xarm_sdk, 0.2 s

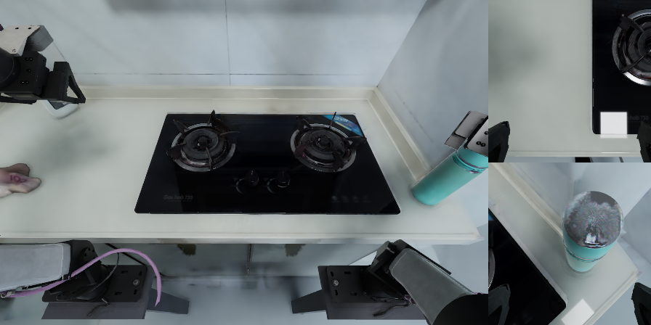R 198 -478 234, 50 -43 -75, -65 -76 0, 90. L 275 346 295, 46 0 -89, 0 -100 0, 90. Camera -63 -15 544, 60 0 -80, 0 -100 0
right.set_servo_cartesian([198.4, -478.5, 233.5, 179.6, -41.3, -40.4])
right.set_gripper_position(850)
left.set_servo_cartesian([274.5, 345.8, 294.6, 179.9, -27.7, 0.2])
left.set_gripper_position(850)

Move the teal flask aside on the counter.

right.set_servo_cartesian([195.5, -489.5, 236.5, 180.3, -44.1, -43.8])
